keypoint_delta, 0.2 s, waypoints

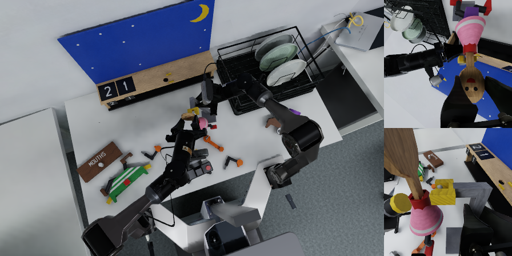R 16 883 358, -76 64 -7, -9 0 100, 16. L -13 796 256, 15 45 88, -91 41 -6, 48. Camera 1080, 0 96 28, 100 0 0

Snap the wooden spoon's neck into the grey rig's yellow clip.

R501492497495497519499497487 L501499502539480503459516498
